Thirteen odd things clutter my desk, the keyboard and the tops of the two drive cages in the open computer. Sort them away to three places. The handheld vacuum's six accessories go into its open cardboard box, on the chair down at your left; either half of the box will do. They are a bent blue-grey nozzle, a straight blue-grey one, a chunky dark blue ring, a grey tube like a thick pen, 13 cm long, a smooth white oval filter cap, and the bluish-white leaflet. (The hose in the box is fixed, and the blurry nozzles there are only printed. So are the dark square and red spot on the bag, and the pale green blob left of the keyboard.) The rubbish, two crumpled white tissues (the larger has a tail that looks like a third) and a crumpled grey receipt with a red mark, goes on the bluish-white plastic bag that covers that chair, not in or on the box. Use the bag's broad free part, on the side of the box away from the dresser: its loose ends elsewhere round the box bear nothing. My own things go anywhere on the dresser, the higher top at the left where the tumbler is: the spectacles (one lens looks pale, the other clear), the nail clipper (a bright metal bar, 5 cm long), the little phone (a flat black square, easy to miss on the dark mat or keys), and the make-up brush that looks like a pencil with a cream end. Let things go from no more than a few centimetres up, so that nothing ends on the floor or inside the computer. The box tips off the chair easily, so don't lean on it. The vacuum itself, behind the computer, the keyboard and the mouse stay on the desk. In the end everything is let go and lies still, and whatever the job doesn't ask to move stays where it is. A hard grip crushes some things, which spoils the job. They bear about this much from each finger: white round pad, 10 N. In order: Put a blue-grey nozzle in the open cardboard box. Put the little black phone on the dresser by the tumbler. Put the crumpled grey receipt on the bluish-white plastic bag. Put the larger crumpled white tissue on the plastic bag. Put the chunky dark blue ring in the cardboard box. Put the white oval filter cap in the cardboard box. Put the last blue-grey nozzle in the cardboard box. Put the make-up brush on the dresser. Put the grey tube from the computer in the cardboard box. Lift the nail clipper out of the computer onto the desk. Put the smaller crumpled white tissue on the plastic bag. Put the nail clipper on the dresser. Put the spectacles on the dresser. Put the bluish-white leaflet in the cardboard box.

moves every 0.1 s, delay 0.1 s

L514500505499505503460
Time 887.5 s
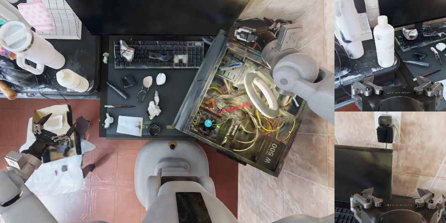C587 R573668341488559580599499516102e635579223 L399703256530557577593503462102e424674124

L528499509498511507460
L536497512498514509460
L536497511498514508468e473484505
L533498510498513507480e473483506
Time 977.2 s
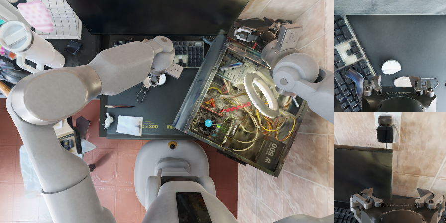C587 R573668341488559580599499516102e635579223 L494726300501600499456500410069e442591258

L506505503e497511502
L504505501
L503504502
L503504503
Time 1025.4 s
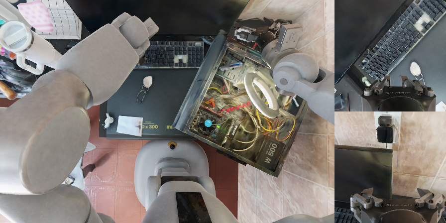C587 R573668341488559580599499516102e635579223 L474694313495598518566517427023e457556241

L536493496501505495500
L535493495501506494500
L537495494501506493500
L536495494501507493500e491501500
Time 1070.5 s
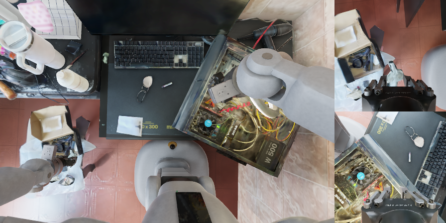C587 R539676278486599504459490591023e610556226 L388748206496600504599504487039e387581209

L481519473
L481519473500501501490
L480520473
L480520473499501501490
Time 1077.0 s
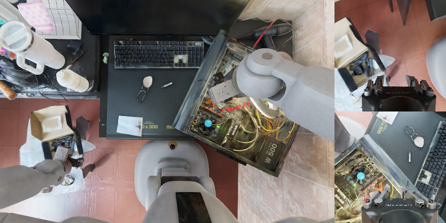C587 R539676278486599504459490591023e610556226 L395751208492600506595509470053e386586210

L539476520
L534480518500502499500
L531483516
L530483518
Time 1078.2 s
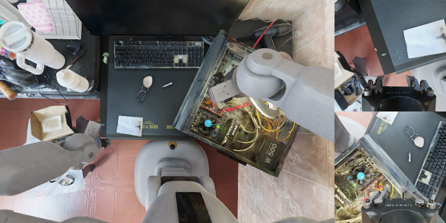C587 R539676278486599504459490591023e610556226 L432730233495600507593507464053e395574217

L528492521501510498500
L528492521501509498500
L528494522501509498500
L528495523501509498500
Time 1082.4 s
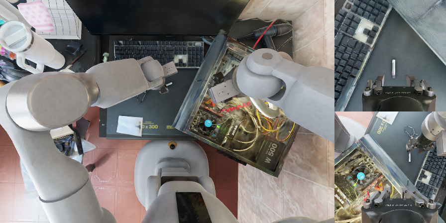C587 R539676278486599504459490591023e610556226 L501731294520598509540500408053e445583256

hold
L503507501500500500468
L505514503500500500468
L506517504500500500477
L505515506501500500493
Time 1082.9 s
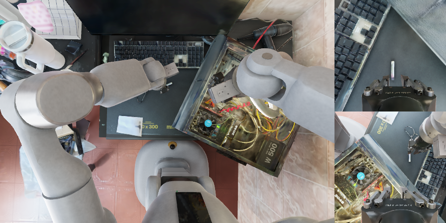C587 R539676278486599504459490591023e610556226 L503734294520598508540499408026e446586257

L503509505e497513504
L501508503e495512503
L500508503
L500508502
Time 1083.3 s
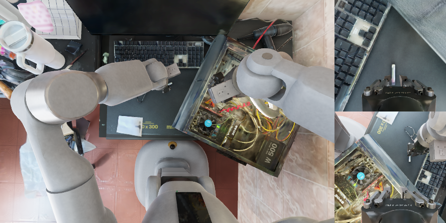C587 R539676278486599504459490591023e610556226 L504739295521597509539500408022e447590259

L500507503
L501506503
L500506502
L500505502e496508501
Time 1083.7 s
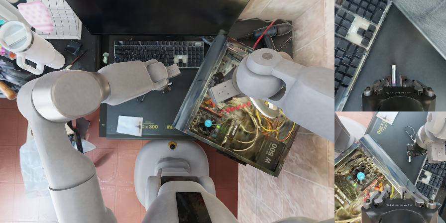C587 R539676278486599504459490591023e610556226 L505741295521597509540500408022e447593260

L500505502e495509501
L499503502
L498501502
L497500502
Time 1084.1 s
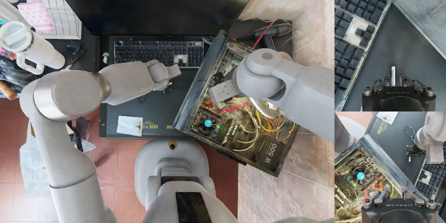C587 R539676278486599504459490591023e610556226 L506743295521597509539500408022e447595260

L497500501
L497500501
L498500501
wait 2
L499501501500499500478
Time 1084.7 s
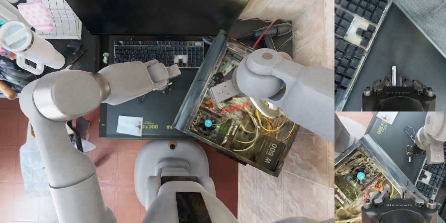C587 R539676278486599504459490591023e610556226 L505743295521597509540500408022e446595260

L499502501500499500478
L500501500499500500487
L501500499499500500492
L501500500500500500492
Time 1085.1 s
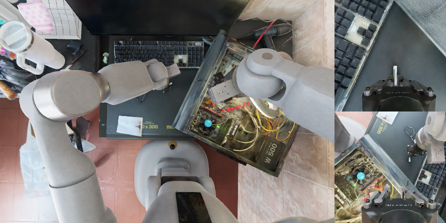C587 R539676278486599504459490591023e610556226 L505743296520598509540500408008e446596260

L501501499500500500492
L502501498
L502500498
L501500498
L501501498
L495478498
L489455498
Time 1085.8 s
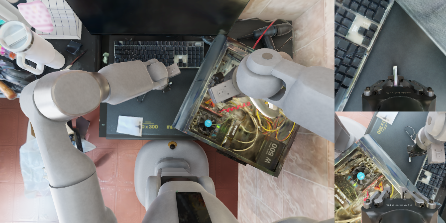C587 R539676278486599504459490591023e610556226 L505742295520598508540500408008e446594259

L476458507500498501492
L468476506499496503492
L473492503499497503492
L476492506499497502492e500486495
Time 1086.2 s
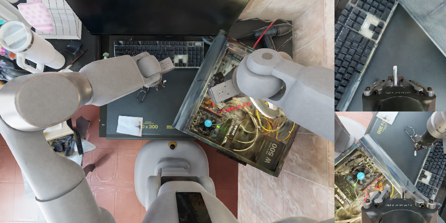C587 R539676278486599504459490591023e610556226 L496730296518598508542499409008e440584255

L469493507499496502492e501486494
L462492512500496503492
L463492511499496503492
L462491511499495503492
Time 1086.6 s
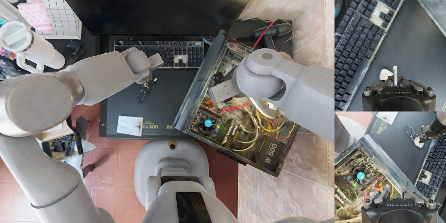C587 R539676278486599504459490591023e610556226 L485727297515599506546498411008e439579253

L462491512499495503492e499488494
L462491511499495503492e503488495
L463491512500496504492
L463491511500496503492
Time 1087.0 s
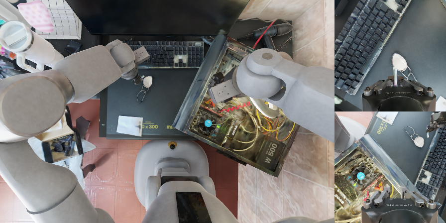C587 R539676278486599504459490591023e610556226 L471725300511599504552498414008e438576251

L462491510499496503492
L461491510499495503492e501494497
L462491512499495503492e505494498
L462491512499496504492
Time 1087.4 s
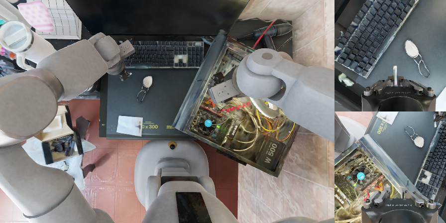C587 R539676278486599504459490591023e610556226 L457722302507600501557497418008e436574250

L462491512500496503492
L462490511500496503492
L461491510499495503492e501499500
L463491511499495503492e505500501
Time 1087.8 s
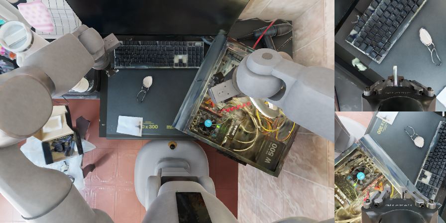C587 R539676278486599504459490591023e610556226 L444720304503600500560498420008e436574249

L462491512500496504492
L462491510499496504492
L462491509499496503492
L460492510499496503492
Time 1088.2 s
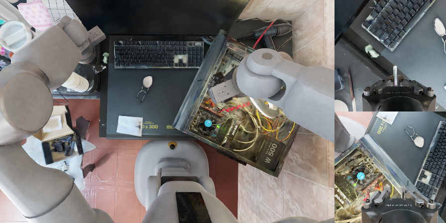C587 R539676278486599504459490591023e610556226 L429716307499600497565498424008e436575250

L461493510499495503492e501507504
L475495508500497502492e506504504
L481503507501499502492
L483510505500498502492
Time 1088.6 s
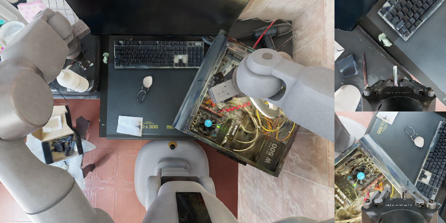C587 R539676278486599504459490591023e610556226 L417715310496600495568499427008e436577251

L481512503499497502492
L487511503
L493510504
L496510502e505508504
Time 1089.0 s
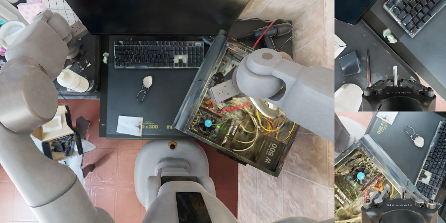C587 R539676278486599504459490591023e610556226 L413720310495600494570499428008e436582253

L498507502e506506504
L496505502
L497504503
L497505503
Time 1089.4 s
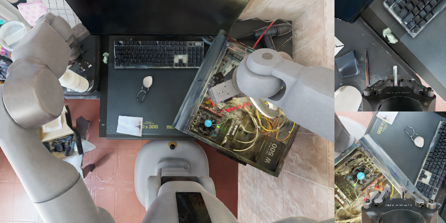C587 R539676278486599504459490591023e610556226 L413723310495600494570499429008e437585255

L498505503
L498504503
L499501503
L498499503
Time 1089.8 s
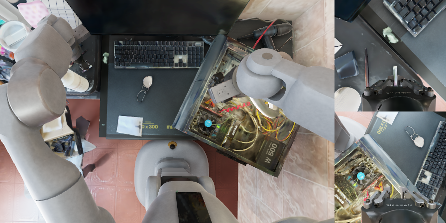C587 R539676278486599504459490591023e610556226 L412725310495600494570499429008e437587255

L498499502
L498499502
L499499502
L499499502
L499499502
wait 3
L500499500500500500516
L500499500500500500516
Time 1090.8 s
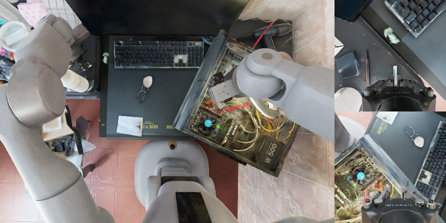C587 R539676278486599504459490591023e610556226 L412725311495600494570500429009e437587255

L500498500500500500513
hold
L505479498500502500500
L509460497
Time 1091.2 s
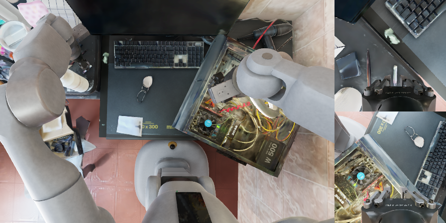C587 R539676278486599504459490591023e610556226 L412724311495600494570500429022e437585255

L512467499500510500500
L512488495499517500500
L514502489498520499500
L515501492499520499500
